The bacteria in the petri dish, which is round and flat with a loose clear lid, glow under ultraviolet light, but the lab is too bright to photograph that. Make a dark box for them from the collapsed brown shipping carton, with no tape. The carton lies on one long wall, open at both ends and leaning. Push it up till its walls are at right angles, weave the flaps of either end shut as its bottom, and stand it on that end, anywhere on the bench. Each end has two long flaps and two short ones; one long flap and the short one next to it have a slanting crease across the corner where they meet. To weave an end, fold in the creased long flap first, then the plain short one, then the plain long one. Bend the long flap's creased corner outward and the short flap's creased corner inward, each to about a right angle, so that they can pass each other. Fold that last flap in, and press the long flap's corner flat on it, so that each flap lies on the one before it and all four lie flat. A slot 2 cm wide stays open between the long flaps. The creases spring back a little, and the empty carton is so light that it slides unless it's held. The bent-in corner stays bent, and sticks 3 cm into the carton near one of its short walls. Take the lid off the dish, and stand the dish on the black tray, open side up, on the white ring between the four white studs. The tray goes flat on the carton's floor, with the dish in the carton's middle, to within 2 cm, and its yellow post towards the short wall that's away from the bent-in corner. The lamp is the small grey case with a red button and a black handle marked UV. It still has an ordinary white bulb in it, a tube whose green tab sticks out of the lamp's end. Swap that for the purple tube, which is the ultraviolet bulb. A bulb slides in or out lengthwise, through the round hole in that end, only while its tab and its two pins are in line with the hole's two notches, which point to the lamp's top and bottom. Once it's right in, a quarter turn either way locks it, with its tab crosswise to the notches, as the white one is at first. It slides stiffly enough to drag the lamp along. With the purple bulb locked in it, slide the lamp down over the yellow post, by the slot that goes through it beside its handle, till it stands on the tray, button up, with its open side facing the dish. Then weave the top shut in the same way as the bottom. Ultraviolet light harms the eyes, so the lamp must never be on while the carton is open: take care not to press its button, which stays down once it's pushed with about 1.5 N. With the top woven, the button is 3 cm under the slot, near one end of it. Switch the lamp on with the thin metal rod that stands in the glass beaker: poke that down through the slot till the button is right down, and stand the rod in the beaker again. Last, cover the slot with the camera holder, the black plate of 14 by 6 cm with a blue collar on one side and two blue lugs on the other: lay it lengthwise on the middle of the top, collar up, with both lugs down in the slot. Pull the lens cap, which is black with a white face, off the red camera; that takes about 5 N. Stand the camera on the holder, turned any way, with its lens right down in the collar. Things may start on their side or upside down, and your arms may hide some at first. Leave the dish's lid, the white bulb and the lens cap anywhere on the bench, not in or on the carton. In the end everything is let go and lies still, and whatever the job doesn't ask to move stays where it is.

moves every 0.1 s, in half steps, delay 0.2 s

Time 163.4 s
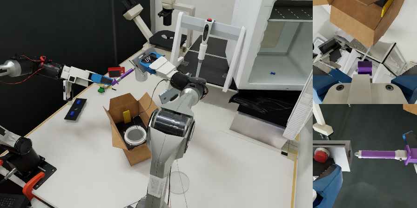C544 R486631454447518583423531444033 L455650438591542502472557577024

L508500507
L512498513
L510498513
L511498517
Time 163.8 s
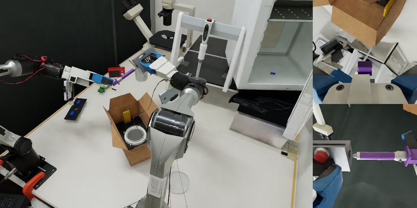C544 R486631454447518583423531444033 L457650437591541501474557578024

L510498519
L510498519
L511498521
R496500499 L510496523
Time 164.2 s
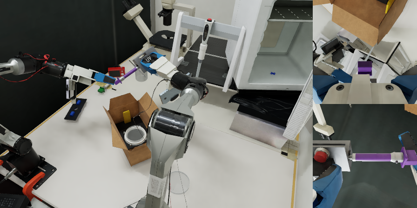C544 R487631455448519583423532445033 L459649438591541500475557578024

R492500499 L511496526502494501490
R488500498 L507496522502494501490
R484500496 L503496520503494499490
R482500495500494500490 L501496520503494499490
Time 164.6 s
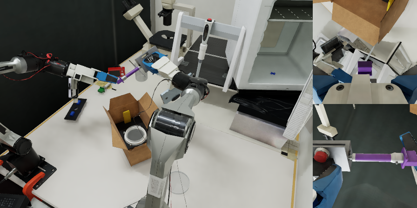C544 R489631455450519585422532447033 L461649439591541499475558578024

R482500495500494500490 L499496519502494501490
R482500495500494500490 L499496519502494501490
R484500496500494500490 L499496519502492501490
R485502494500494500490 L500498517502494501490
R485504494 L499500513
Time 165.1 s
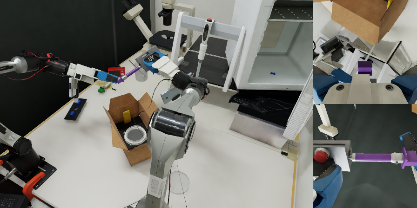C544 R490631455450518585422532447033 L461648439591541499475557578024

R485504494 L499500513
R485504494 L499500513
R485504494 L498498510
R487502495 L498498510
